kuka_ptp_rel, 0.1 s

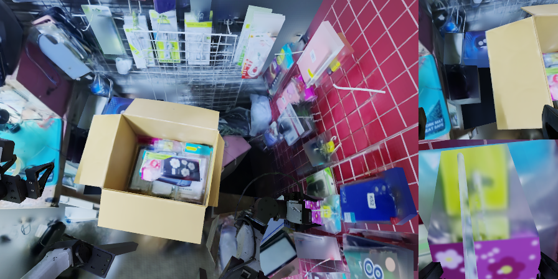R joints -10 106 48 64 65 2, 384 -452 232, 25 -97 5, -96 -26 -15, 67. L joints 24 65 109 -86 12 10, 215 287 431, 75 11 -65, 15 -99 0, 91. Camera 205 -137 963, 37 9 -92, 34 -94 4

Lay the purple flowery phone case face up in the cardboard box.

R: PTP_REL {A1 1.90, A2 1.37, A3 -1.77, A4 2.29, A5 0.96, A6 -0.40}
R: GRIP(59.5)
L: GRIP(90.7)
